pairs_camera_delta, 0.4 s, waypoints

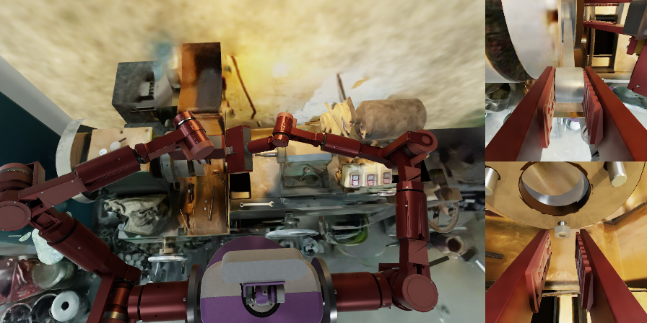R -97 -25 1031, -72 13 68, -5 -99 13, 17. L -131 -5 902, 1 30 95, 100 -5 0, 16. Camera 1105, -1 -38 -92

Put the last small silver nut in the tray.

R: position x=-4 y=+1 z=+1 rotation rx=-0.3 ry=-1.0 rz=+0.0 grip=-1 | L: position x=+0 y=+0 z=+0 rotation rx=+0.0 ry=+0.0 rz=+0.0 grip=-16
